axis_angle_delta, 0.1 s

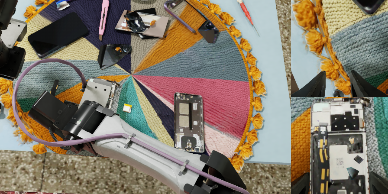R 310 -12 20, 51 -15 -85, -28 -96 0, 70. L 411 179 63, 18 -5 -98, -28 -96 -1, 29. Camera -1 -1 861, 39 -15 -91, -6 -99 14

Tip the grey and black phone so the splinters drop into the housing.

right position: 0.0 0.0 0.0; gripper: 6.1
left position: 0.0 0.0 0.0; gripper: 2.8
